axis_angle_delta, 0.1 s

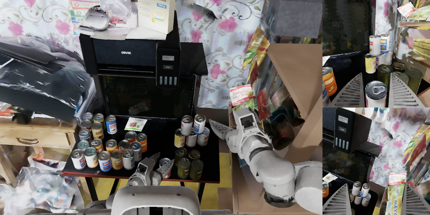R 434 -237 436, 93 5 -36, 16 -94 29, 119. L 503 -35 111, 82 -49 -30, -51 -86 0, 60. Camera -180 -1 1040, 73 -1 -68, 0 -100 2

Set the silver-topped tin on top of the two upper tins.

left position: -0.1 0.2 -0.3; rotation: 0.50 0.81 0.31 0.2; gripper: 6.0
